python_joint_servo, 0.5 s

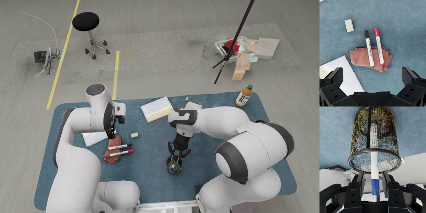R joints 22 -6 -4 -157 35 111 -23, 191 -57 135, -65 35 -68, -48 -88 0, 27. L joints 0 -40 0 -155 1 112 44, 320 253 296, -4 1 -100, -100 -1 4, 85. Camera -108 28 1192, 52 -2 -85, -7 -100 -2
right.servo_j([0.392, -0.105, -0.062, -2.743, 0.617, 1.937, -0.394])
right.gripper.move(0.027)
left.servo_j([0.003, -0.705, -0.003, -2.698, 0.013, 1.957, 0.769])
left.gripper.move(0.085)

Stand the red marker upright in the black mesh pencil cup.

right.servo_j([0.382, -0.130, -0.070, -2.736, 0.593, 1.908, -0.375])
